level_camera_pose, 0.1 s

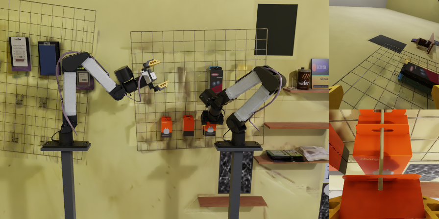R 251 418 1592, -2 66 75, 100 -1 4, 55. L -10 137 1482, 90 -40 14, 43 88 -21, 93. Camera 667, 0 21 98, 100 -1 0
R563604648498566575600499504055 L498534621590460514543588479093

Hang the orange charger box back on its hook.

R562604650497565576600499504045 L498534621590460514543588479094
